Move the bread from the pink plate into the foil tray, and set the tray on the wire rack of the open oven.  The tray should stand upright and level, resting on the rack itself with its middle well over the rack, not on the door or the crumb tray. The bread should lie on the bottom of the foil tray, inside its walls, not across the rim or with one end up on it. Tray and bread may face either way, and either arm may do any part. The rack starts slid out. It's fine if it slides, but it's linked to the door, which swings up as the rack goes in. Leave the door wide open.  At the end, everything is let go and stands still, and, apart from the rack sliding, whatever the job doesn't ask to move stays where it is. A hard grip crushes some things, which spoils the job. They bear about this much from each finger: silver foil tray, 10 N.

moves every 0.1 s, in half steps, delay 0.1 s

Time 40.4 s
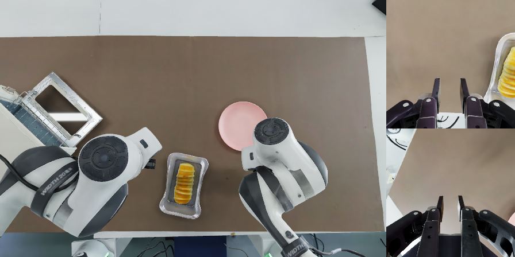C584 R572689229537586465437551559025e590577154 L454671239485599493599514490026e400576146

R574486513504510500500 L560540479508504508500
R584486515504510500500 L570546477508504508500
R572486515504508500500 L556540483508504506500
R578486517504508498500 L560542481508504508500
R584484519504508496500 L564542479508504508500
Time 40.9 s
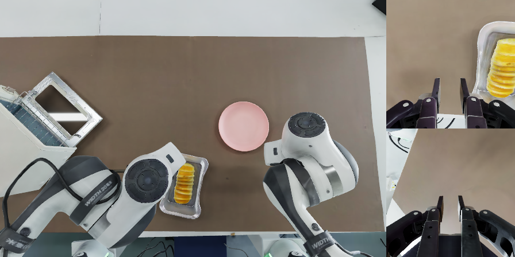C584 R586688230531587461442550565025e593576152 L466678232482598496598518487026e403577148

R594484519504508496500 L572544475508504508500
R580486519504506496500 L562536481508502506500
R582484519504506496500 L566538483508504506500
R586484519504508494500 L570538485508504506500
R596484521504508494500 L580540481508504506500
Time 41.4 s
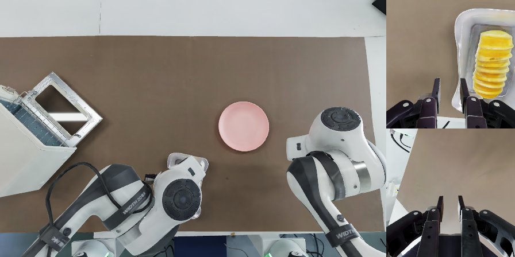C584 R600687230527587459447550569025e595576151 L476684225478598499597522486026e407578151

R582484519504506494500 L570532487506502506500
R556484517504502494500 L576534485506502506500
R530484518504498494500 L578536487506504506500
R516484518504496494500 L582538483506504506500
R512484518504494494500 L572534487506504504500
